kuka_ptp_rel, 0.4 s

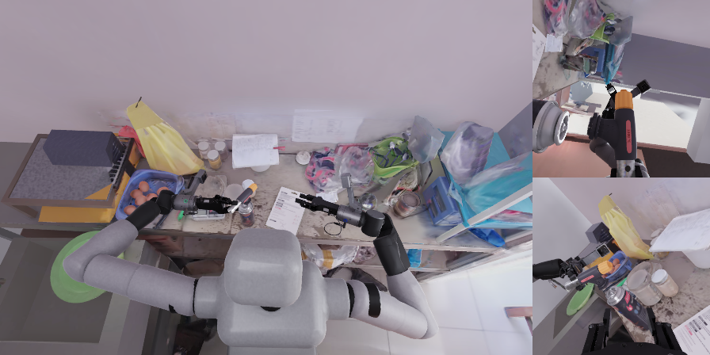R joints -17 50 12 -125 85 44 26, 355 -105 247, 39 91 -15, 65 -39 -65, 44. L joints -103 76 130 -100 -140 65 -47, 316 137 265, -7 -100 4, 19 2 98, 22. Camera -84 -4 1178, 49 3 -87, 2 -100 -2

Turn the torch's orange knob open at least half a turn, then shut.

R: GRIP(45.8)
L: PTP_REL {A1 0.99, A2 1.54, A3 0.71, A4 -0.33, A5 0.07, A6 -0.12, A7 -0.79}
L: GRIP(0.0)
